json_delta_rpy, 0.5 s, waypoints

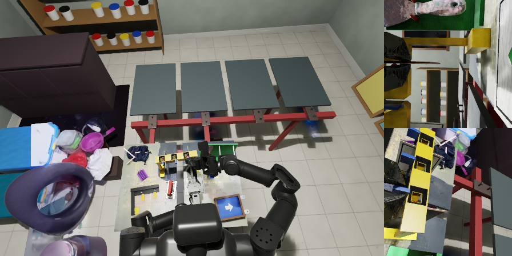R 451 23 252, 44 49 -75, 35 -86 -37, 16. L 433 13 138, 99 12 -6, -12 99 0, 4. Camera 66 -2 1351, 48 0 -88, -4 -100 -2

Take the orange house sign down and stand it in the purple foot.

{"right": {"position": {"x": 0.7, "y": 0.0, "z": 15.2}, "rotation": {"roll": 0.0, "pitch": -0.3, "yaw": 0.1}, "grip": 0.04}, "left": {"position": {"x": 1.7, "y": 0.0, "z": 2.2}, "rotation": {"roll": -0.2, "pitch": -0.1, "yaw": 0.1}, "grip": 0.00}}
